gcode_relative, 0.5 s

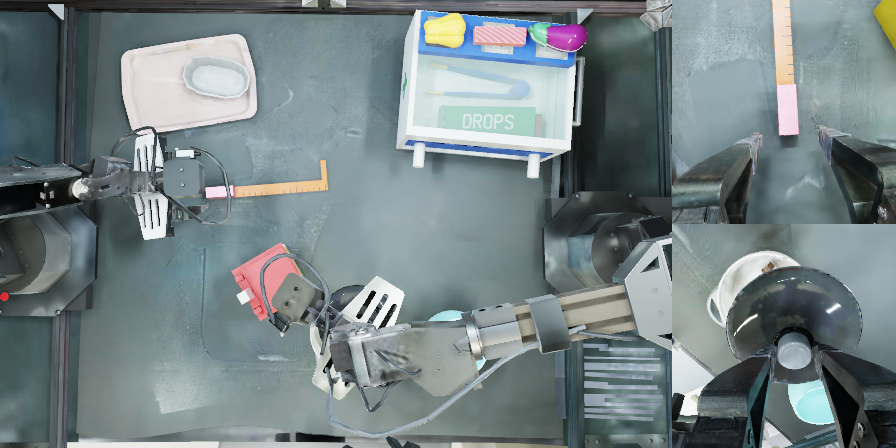R -105 -52 152, -1 -1 -100, 84 -54 0, 26. L 100 197 48, 5 -53 -84, -100 -9 0, 41. Camera 1 -1 861, 6 -3 -100, 0 -100 3

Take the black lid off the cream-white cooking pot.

T1 G91 G1 X61.3 Y-1.1 Z9.4 A-0.1 B0.0 C-3.9 S7.7
T2 G91 G1 X0.3 Y0.0 Z0.0 A-0.1 B-0.1 C0.1 S40.4
